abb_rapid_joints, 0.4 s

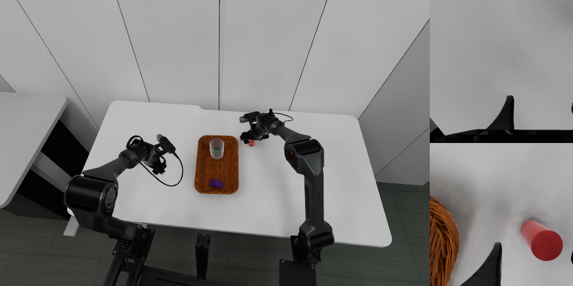R joints 17 131 -95 -7 44 4, 473 -143 60, 23 8 -97, 32 -95 -1, 67. L joints -9 82 -41 11 33 24, 289 273 152, 30 6 -95, -67 -69 -26, 66. Camera -179 -1 1012, 55 3 -83, 4 -100 -2
T_ROB_R: MoveAbsJ [16.9,131.0,-95.3,-7.2,43.8,3.7], vmax, fine, tool0;
T_ROB_R: g_MoveTo 67.3;
T_ROB_L: MoveAbsJ [-9.4,82.0,-41.3,11.1,32.8,24.3], vmax, fine, tool0;
T_ROB_L: g_MoveTo 65.7;

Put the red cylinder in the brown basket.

T_ROB_R: MoveAbsJ [16.8,133.6,-96.1,-8.8,40.8,5.4], vmax, fine, tool0;
T_ROB_R: g_MoveTo 66.4;
T_ROB_L: g_MoveTo 66.1;
